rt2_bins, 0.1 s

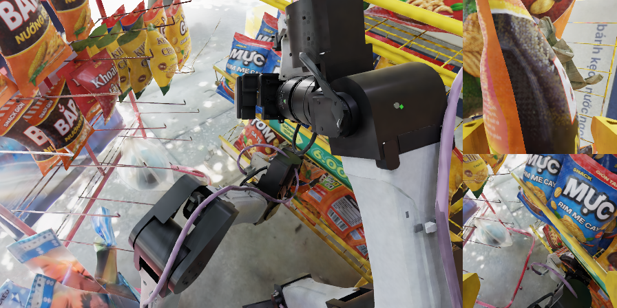R 253 -141 989, 81 -4 -58, -9 -99 -7, 94. L 335 -252 655, 67 -58 -46, 35 -30 89, 74. Camera -81 12 1272, 62 -14 -77, -21 -98 1

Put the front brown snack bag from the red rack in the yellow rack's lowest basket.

0 128 128 128 128 128 128 0 123 132 130 128 128 128 57
